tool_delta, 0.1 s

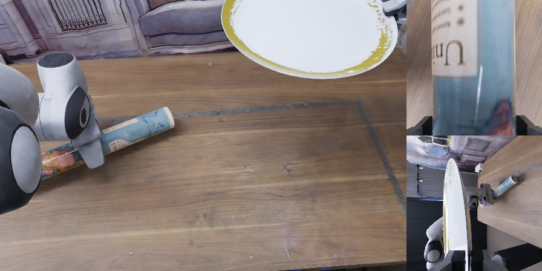R 287 360 513, -92 37 -9, 37 93 4, 5. L -290 806 577, 1 100 -6, 48 -6 -88, 59. Camera 875, 0 79 61, 100 0 0

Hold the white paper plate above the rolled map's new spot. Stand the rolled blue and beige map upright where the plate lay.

R500500500500500500495 L511512471486496487459
